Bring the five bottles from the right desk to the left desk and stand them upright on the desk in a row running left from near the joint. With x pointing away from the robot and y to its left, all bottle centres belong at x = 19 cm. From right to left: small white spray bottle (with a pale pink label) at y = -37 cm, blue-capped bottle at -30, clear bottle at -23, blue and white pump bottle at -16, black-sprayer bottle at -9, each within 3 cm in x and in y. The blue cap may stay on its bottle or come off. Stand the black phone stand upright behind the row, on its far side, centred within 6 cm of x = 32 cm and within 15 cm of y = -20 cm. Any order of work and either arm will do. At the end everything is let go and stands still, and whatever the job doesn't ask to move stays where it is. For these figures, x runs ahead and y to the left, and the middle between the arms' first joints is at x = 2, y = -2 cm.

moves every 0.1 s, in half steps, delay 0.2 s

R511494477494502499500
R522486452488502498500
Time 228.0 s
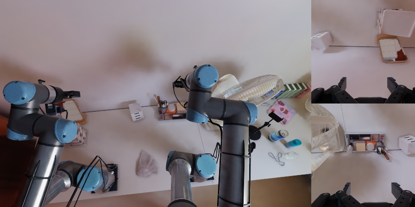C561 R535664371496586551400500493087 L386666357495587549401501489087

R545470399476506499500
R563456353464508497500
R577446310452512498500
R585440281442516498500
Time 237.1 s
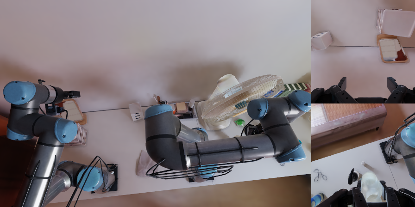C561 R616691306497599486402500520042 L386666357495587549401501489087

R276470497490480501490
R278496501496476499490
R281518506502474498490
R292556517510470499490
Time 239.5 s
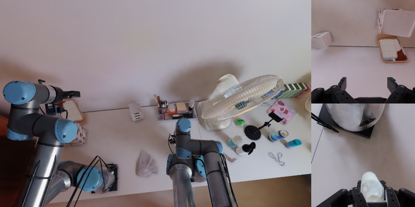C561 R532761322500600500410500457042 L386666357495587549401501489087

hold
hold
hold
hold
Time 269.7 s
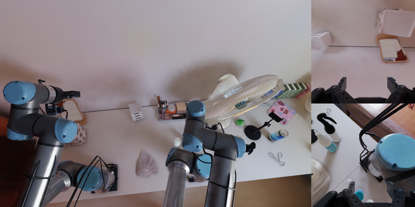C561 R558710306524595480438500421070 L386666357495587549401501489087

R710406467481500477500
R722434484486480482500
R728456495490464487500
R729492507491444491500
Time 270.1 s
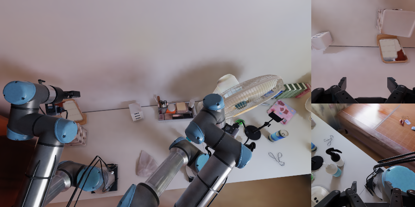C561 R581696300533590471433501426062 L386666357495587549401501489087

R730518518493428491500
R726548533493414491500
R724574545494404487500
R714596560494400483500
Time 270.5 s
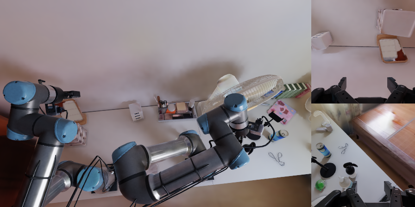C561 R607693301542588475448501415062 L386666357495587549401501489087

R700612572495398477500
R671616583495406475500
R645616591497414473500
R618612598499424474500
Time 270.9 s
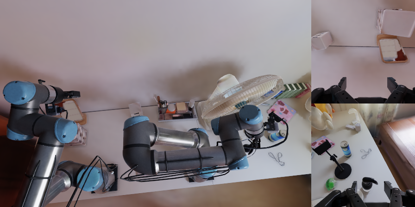C561 R633704308553585493486501401062 L386666357495587549401501489087

R600606602503430474500
R576594595505440478500
R561584589505448480500
R545568574504458484500
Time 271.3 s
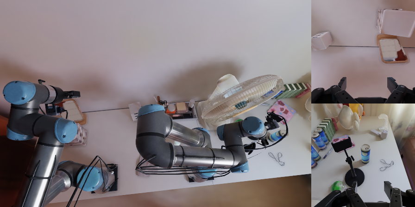C561 R649718320561578512520500402062 L386666357495587549401501489087

R534558565504464486500
R520540547503476490500
R512526532503484494500
R506514517502492496500
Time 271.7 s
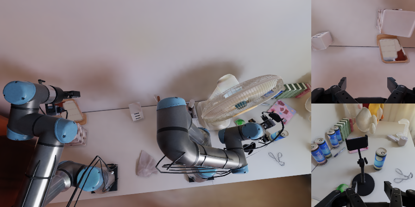C561 R655726329563573526538500407062 L386666357495587549401501489087

R503506510
R501504506
hold
hold
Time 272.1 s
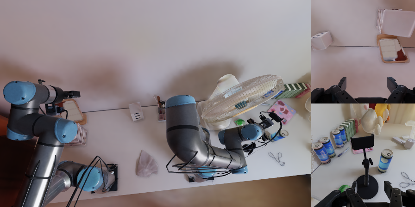C561 R656729332563572529542500409062 L386666357495587549401501489087

hold
hold
hold
hold
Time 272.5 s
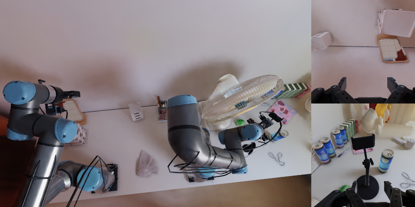C561 R657729332563572530543500410062 L386666357495587549401501489087

R509510505
R519520511
R536540519
R551554527
R562568532
R568576535
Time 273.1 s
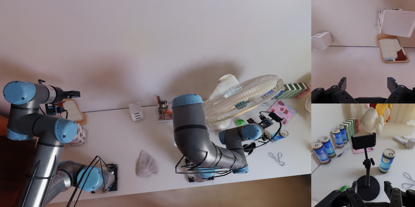C561 R658731333563572530543500410062 L386666357495587549401501489087

R566574535500500500476
R561570530500500500476
R551558525500500500476
R542546520
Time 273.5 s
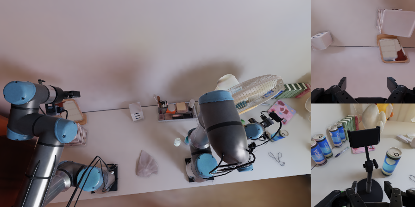C561 R666740338563572530543500410062 L386666357495587549401501489087

R528530514498500500460
R517518508498500500462
R510510503498500500462
R506504501500500500462
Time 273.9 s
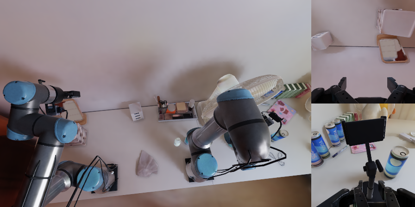C561 R671746340563572530543500410038 L386666357495587549401501489087

R504502501500500500473
R504500501500500500484
R502500500500500500484
R502500498500500500484
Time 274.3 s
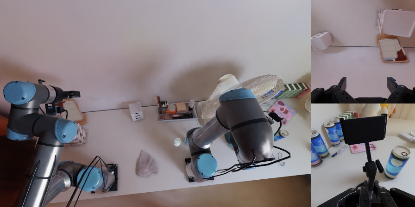C561 R672747341563572530543500410016 L386666357495587549401501489087

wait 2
R504476486500502500490
R507450475500504500490
R505394446500516498490
R504342422500526498490
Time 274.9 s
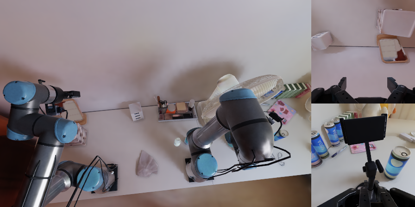C561 R672746340562572529542500409016 L386666357495587549401501489087

R489300402501540496490
R474272386501550496490
R452264385501558496490
R434262387501562496490
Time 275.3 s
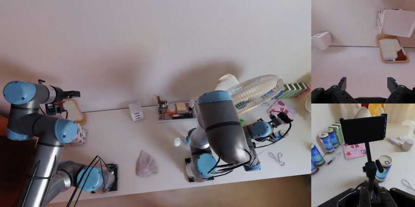C561 R673730332565572523534500406016 L386666357495587549401501489087

R414274398500562498490
R397284408500562498490
R375300423500560498490
R359310435500558498490
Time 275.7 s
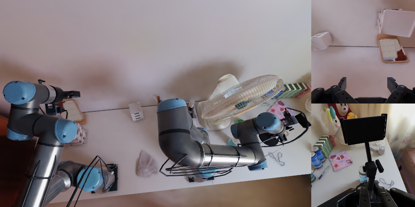C561 R667703319570572507509500400016 L386666357495587549401501489087

R339326449500554498490
R324340457500550500490
R309358467500544502490
R298374474500538502490
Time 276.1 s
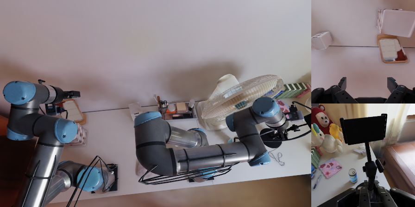C561 R651680311569572490485500401016 L386666357495587549401501489087

R287394478501530504490
R281408480501522504490
R277428481503510508490
R275442481503500508490
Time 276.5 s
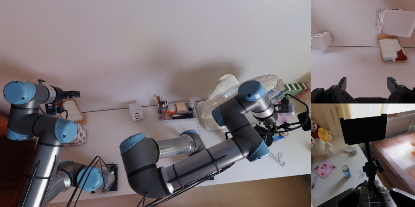C561 R627665308565573479469500405016 L386666357495587549401501489087

R275462481504486513490
R277476479504474515490
R286498486504454517490
R293516493504438517490
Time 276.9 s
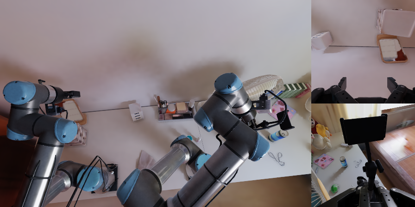C561 R600658307561577479468500405016 L386666357495587549401501489087

R306540515502416516490
R314558536500398516490
R324576566499386510490
R329592589499380504490
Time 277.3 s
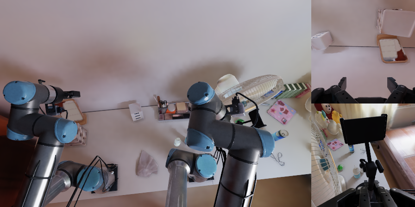C561 R574660308558581495491500400016 L386666357495587549401501489087

R341608619502382496490
R349618638506388489490
R368632646510402483490
R384640650515414480490
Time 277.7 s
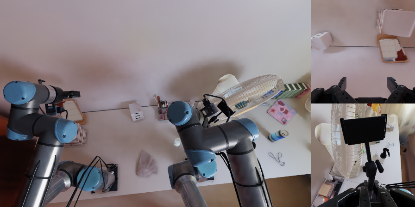C561 R554670319552583522539500408016 L386666357495587549401501489087

R407658639517434480490
R425674625516448482490
R457694597514468486490
R481710572511484489490
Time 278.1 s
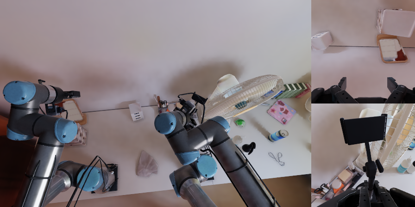C561 R540687337545577544570500428016 L386666357495587549401501489087

R505708541509498493490
R522702519507506495490
R530688504504512497490
R531676494502514498490
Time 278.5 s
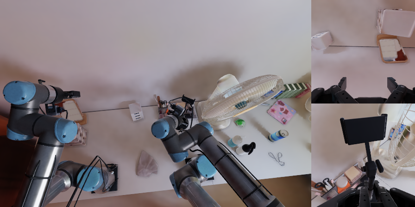C561 R536711347544573552576500435016 L386666357495587549401501489087

R527654491500512500490
R523634491500510500490
R517610492500508500490
R513590494
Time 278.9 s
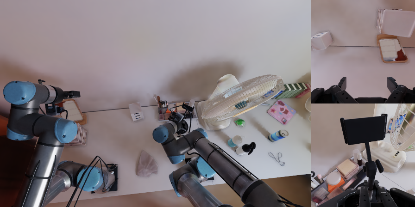C561 R539733348547572551573500432016 L386666357495587549401501489087

R509560495
R504538497
R504520499
R502508498
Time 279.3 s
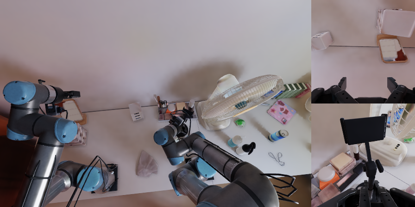C561 R540744347549572549571500430016 L386666357495587549401501489087

hold
hold
hold
hold
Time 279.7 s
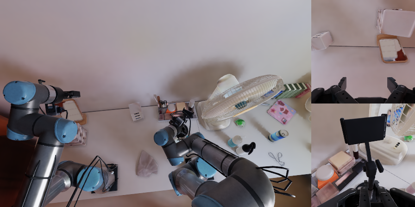C561 R541746347549572549571500430016 L386666357495587549401501489087

R500500500500500500530
R500500500500500500530
R498500500500500500530
R498500500500500500530
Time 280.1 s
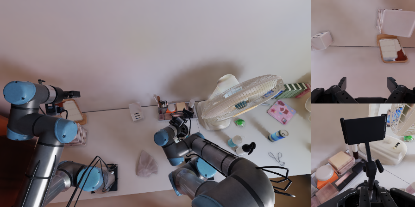C561 R541746347549572549571500430016 L386666357495587549401501489087

R498500500500500500525
R498500500500500500509
hold
hold
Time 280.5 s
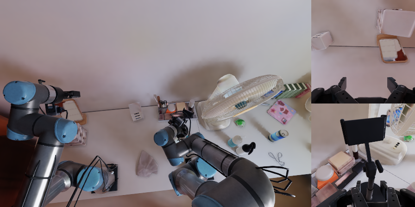C561 R541746347549572549571500430046 L386666357495587549401501489087

R489482491
R479464479
R465424455500502502500
R456390434498506502500
R481370415495518507500
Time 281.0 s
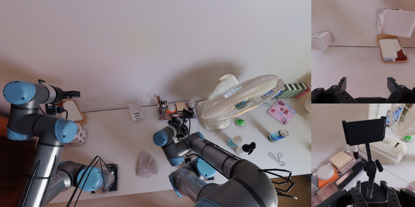C561 R539744346549572549571500429046 L386666357495587549401501489087

R509362402491532511500
R560368383488558519500
R602376366483580526500
R630386355484598528527
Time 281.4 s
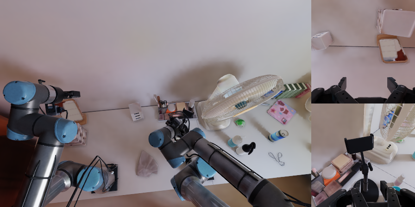C561 R536731337550574544566500425046 L386666357495587549401501489087

R643396349488612529527
R636402352493618525527
R625404357497622520527
R609404371500622514516
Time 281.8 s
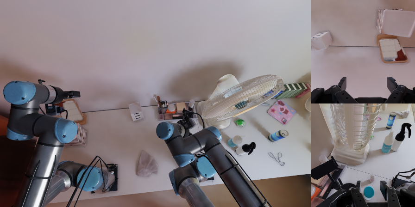C561 R551716322554582519534500406051 L386666357495587549401501489087

R598404382501622510500
R591402401503620506500
R589400417503620504500
R597404438503616504500
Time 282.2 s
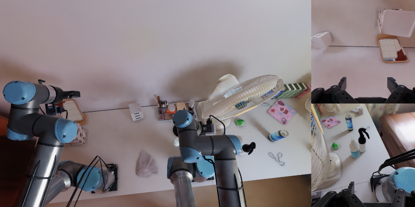C561 R565705306551586491483500401073 L386666357495587549401501489087

R605406453503612504500
R623422468507608507500
R640436476509604509500
R663466487515600510500
